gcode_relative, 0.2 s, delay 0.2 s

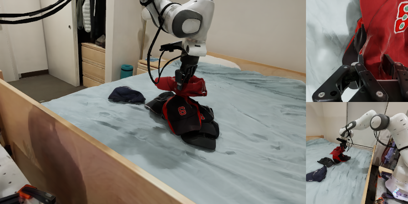R 735 -170 227, 15 10 -98, 99 -7 14, 42. Camera 35 -489 480, 76 50 -42, 60 -79 14

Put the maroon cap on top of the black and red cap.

G91 G1 X0.4 Y0.0 Z-0.2 A0.2 B0.0 C0.2 S2.4
